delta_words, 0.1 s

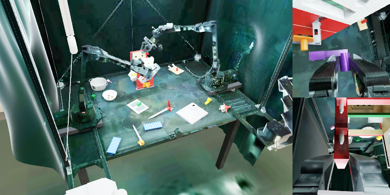R -28 705 1432, -66 71 -25, 36 0 -93, 18. L 48 779 1230, 26 57 78, 73 -65 23, 16. Camera 936, 0 62 78, 100 0 0

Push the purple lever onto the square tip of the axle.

R down 1 away 1 tipaway 0 open 28 L right 0 close 16
